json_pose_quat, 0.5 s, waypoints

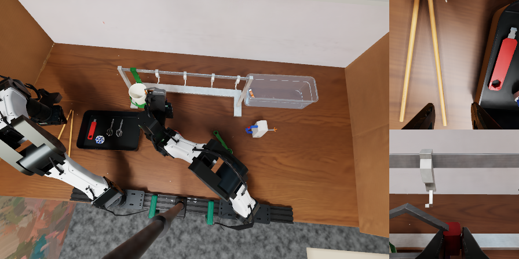R 399 112 196, 99 2 -13, 2 -100 1, 12. L 270 526 117, 7 -1 -100, 18 -98 2, 28. Camera 17 -44 871, 34 2 -94, 10 -100 1
{"right": {"position": [0.399, 0.112, 0.196], "rotation": [0.003, -0.752, -0.011, -0.659], "gripper": 0.012}, "left": {"position": [0.270, 0.526, 0.117], "rotation": [0.009, 0.995, 0.091, 0.036], "gripper": 0.028}}

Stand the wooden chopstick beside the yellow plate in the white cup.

{"right": {"gripper": 0.000}, "left": {"position": [0.259, 0.548, 0.088], "rotation": [0.000, 0.993, 0.115, -0.001], "gripper": 0.027}}
